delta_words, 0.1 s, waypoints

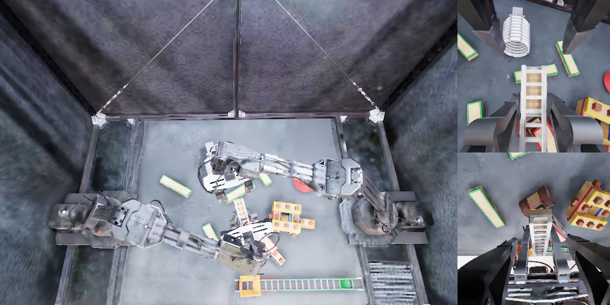R 8 849 226, 16 96 -22, 96 -10 26, 55. L 26 907 184, -11 69 71, 96 -11 26, 31. Camera 1056, -2 92 40, 100 2 0

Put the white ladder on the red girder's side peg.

R right 9 down 34 near 10 tipaway 0 open 2 L down 1 tipaway 0 close 31
